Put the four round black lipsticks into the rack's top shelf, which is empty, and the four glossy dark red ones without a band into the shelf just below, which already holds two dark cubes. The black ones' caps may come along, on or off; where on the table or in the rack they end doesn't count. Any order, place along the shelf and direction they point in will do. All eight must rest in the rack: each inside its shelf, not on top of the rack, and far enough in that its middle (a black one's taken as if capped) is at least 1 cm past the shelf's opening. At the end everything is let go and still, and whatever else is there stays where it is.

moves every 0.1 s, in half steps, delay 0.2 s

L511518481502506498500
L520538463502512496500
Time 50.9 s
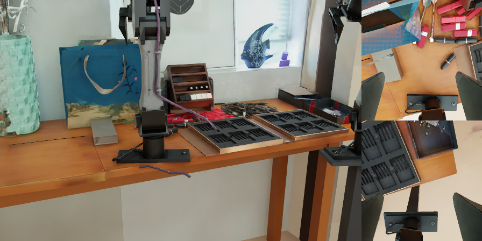C518 R645536580498587549600501503087 L468537572496588547600500507087

L532546448510520494490
L542540448518528491490
L546538452519530489494
L546542458517532487491
L546548460517534487492
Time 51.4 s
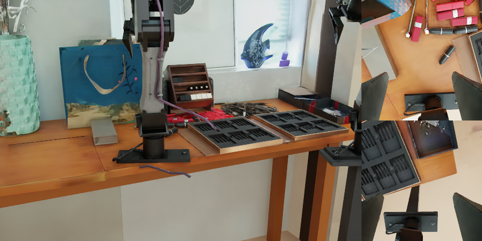C518 R645536580498587549600501503087 L472548562503587549600497498078

L546550460517536487495
L537530472515530489500
L537532478517530489491
L539544482519534489491
L543554474519536487495
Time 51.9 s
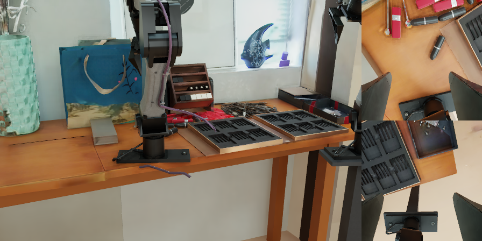C518 R645536580498587549600501503087 L479560554517583553598492481067

L543556478521538487492
L541560486523540485492
L540556490523540485495
L540558494523542485500
L540558498525544487500
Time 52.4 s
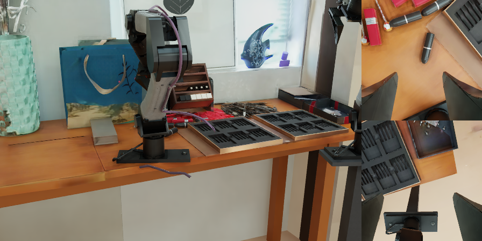C518 R645536580498587549600501503087 L485576548533578553592486463054

L538552500525540487500
L536552500523538485485
L534554502521536485485
L530548501519534485491
L524542503515524487500
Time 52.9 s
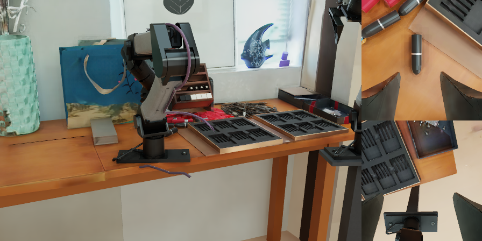C518 R645536580498587549600501503087 L490591546550570551581484443040

L518534507518516491500
L514524505514510493500
L512518503510508494500
L508514506510506494500
L508506506508504494500
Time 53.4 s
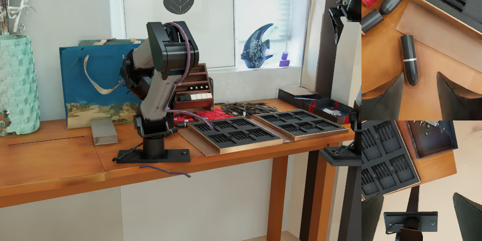C518 R645536580498587549600501503087 L492601545557567548574484435040

L503486516512504495500
L497468528516504499500
L497468528516502499500
L497468528516502499500
L497468524514502497500
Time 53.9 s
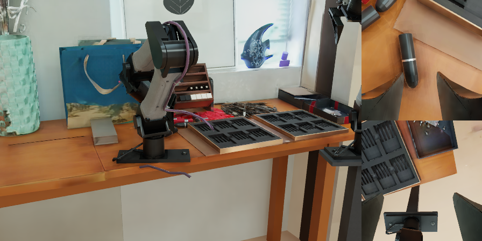C518 R645536580498587549600501503087 L492602545557566548574484434040

L499470524514502497500
L499470524514502497500
L499470522514502497500
L499470522514502497500
L499470522514502497500
L499470522514502497500
L499470522514502497500
L501476518512502499500
L501486512508502500500
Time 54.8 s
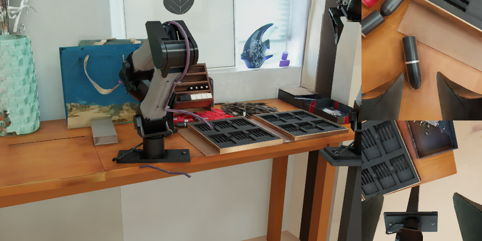C518 R645536580498587549600501503087 L492601547558565550574486434040

L500492506
L500494504
L500494504
L500496504
L500496504
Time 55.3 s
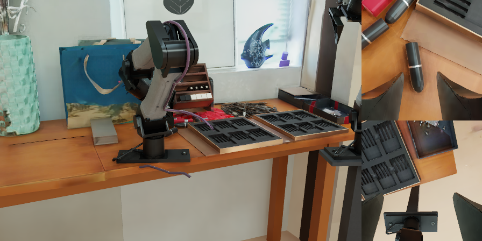C518 R645536580498587549600501503087 L492599547558563551573487433040

L498496504
L500496504
L500496504
L500496504
L500496504
L500496504
L500496504
L500496504
L498496502
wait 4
L502506498498500498490
L504510494498500498490
L506516492496500498494
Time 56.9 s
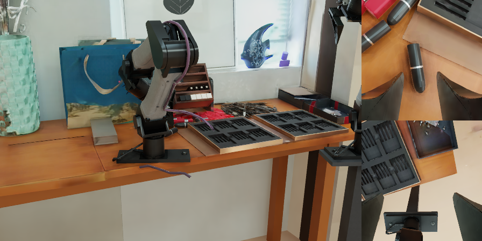C518 R645536580498587549600501503087 L492599548558563551573487433036

L505520488
L507526484492500496500
L511532479490500496500
L511534479492500496500
L509536480492500496500
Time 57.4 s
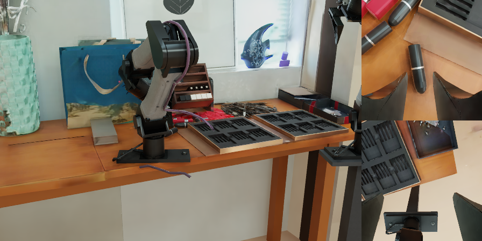C518 R645536580498587549600501503087 L492599548558563552573488433031

L507538480490500496500
L509532482492500496500
L507534482492500496500
L507536482492500496500
L507534482492500496500
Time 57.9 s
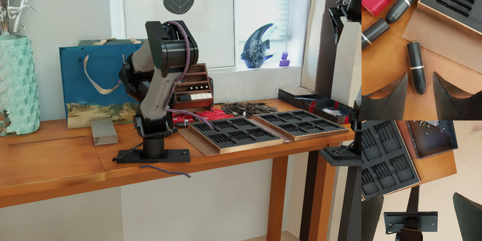C518 R645536580498587549600501503087 L492602548558563552573489432031

L509534480492500496500
L507536482492500496500
L509534480492500496500
L509536480492500494500
L507536480492500496500
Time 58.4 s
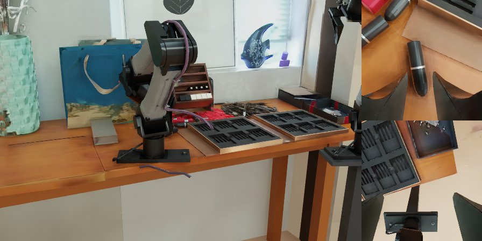C518 R645536580498587549600501503087 L492604548558563551573488432031

L507532480492498496500
L507524484494498496500
L504516490
L502512492496498498500
L500506496
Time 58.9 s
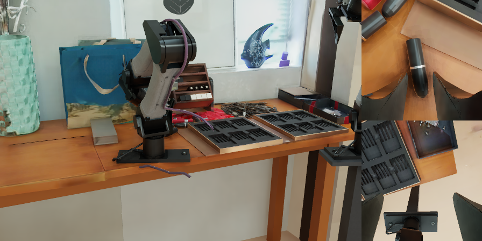C518 R645536580498587549600501503087 L492606548558563552573489432031

L500504498498500500500
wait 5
L500500500500500500477
L500498500500500500477
L500498500500500500488
L500498500500500500490
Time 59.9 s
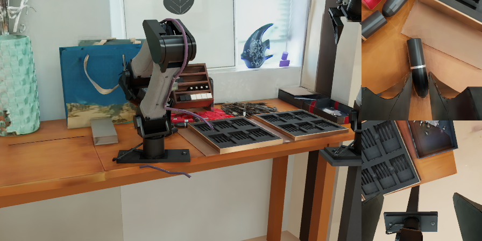C518 R645536580498587549600501503087 L492606548558563552573488432019

L500500500500500500490
L500500500500500500490
L498492504506500502490
L496486508510500506490
L498488506508500504490
L498492504506500502490
L504484494498500498490
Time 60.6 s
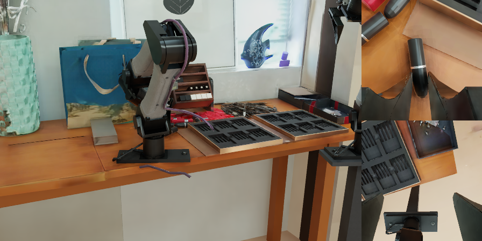C518 R645536580498587549600501503087 L491605548557562553573491432019

L509472486494500496490
L506456490492496502490
L500448496492494508490
L495448520497488522490
L492454538502482534490
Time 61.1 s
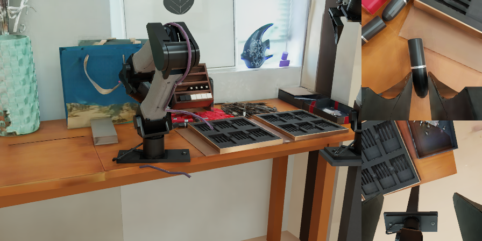C518 R645536580498587549600501503087 L492599547557564552573489432018

L490466541496474540490
L486478535488466543490
L479492525484464539490
L471498517484464537490
L469498514488466535490
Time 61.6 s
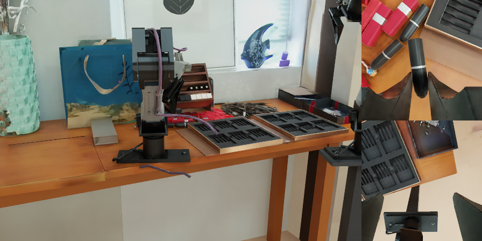C518 R645536580498587549600501503087 L495590554541574553573508433018

L471494511490472533490
L473486519492472540490
L475478529494474548490
L478468539499472554490
L472462541503470558490
